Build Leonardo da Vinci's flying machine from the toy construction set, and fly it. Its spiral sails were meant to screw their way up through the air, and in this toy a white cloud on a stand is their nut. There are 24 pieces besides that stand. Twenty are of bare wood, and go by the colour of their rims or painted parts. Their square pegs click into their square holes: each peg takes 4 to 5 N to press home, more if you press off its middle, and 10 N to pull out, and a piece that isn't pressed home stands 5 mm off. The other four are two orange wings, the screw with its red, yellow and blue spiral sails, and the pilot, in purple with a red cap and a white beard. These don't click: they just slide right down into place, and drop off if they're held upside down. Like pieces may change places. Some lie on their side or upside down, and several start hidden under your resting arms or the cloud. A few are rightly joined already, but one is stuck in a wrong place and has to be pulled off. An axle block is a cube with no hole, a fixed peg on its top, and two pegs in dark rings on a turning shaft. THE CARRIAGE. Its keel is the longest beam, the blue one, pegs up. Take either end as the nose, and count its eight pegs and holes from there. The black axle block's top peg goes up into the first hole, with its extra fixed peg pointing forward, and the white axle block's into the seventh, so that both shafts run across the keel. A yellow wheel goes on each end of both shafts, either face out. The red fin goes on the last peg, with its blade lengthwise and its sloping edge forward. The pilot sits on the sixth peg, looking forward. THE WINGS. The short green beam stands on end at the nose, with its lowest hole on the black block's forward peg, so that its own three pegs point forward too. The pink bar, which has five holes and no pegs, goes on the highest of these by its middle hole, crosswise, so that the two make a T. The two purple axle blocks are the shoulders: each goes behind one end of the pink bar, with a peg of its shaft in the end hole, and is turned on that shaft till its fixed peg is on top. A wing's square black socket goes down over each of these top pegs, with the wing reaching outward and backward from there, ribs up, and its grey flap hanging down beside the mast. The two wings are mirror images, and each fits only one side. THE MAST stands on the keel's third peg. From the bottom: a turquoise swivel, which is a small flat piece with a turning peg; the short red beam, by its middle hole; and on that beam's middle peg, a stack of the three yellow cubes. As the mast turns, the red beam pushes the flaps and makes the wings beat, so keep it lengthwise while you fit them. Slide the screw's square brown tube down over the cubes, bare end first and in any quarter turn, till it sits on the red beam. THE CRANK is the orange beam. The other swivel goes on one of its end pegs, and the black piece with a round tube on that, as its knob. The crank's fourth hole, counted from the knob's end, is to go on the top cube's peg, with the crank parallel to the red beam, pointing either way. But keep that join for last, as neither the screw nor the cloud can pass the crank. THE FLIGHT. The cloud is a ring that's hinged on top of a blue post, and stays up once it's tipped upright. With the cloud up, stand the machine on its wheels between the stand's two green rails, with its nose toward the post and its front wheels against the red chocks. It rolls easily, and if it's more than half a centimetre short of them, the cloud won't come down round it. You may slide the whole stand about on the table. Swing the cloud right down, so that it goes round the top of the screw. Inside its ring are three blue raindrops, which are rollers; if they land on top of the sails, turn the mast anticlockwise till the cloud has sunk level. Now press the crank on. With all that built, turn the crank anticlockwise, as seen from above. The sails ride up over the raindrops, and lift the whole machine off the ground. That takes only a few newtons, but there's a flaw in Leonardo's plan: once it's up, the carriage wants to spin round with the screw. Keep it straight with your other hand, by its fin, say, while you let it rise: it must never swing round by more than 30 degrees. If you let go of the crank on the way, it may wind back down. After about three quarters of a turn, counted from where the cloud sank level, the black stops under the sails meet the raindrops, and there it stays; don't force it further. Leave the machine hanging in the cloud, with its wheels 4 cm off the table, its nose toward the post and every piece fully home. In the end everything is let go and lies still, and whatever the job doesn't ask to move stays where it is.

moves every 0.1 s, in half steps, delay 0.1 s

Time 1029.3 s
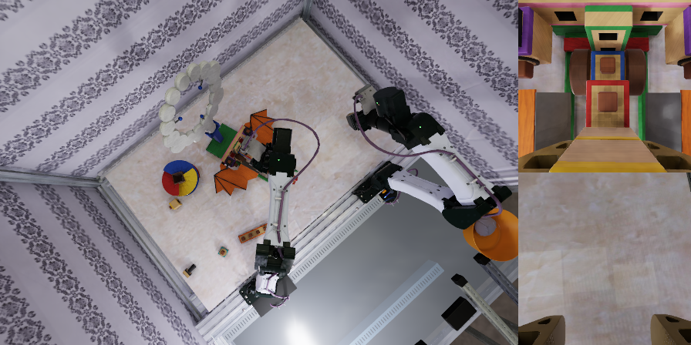C583 R582695326477582553584489553048 L493710289457587526550499587031

L500496497
L500496497
L500496497
L500496497
L500496497
L500496497
L500500500
L500504500
L500508500
L498508499
L500510500497500500490
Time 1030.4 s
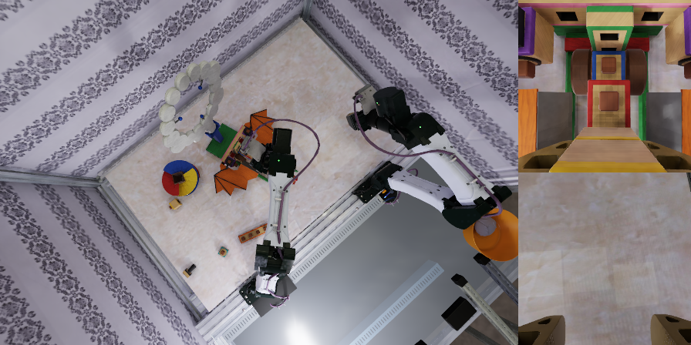C583 R582695326477582553584489553048 L493710289457586526550499587031

L501514498
L501514498496500499490
L501516498
L501516498
L500516497
L501516498
L501516498
L501516498
L501516498
L500516497
L501516498
L501516498
L501516498
L501516498
L501514498
L501514498
L501514498
L501514498
L501514498
L501514498
L501514498
L501514498
L501514498
L501514498
L501514498
L501514498
L501514498
L501514498
L503518500
L502522501494500498490
L496520502496500499490
L489514504497498503490
L501506511504500498490
